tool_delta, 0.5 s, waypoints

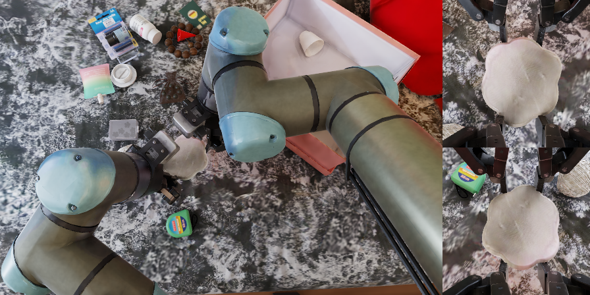R -30 626 178, -21 96 -20, -69 0 72, 38. L -106 628 105, 20 96 19, 70 0 -72, 38. Camera 702, 2 97 25, 100 -2 0

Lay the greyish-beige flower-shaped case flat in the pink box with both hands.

R450471382490501533499 L617500429490501534499
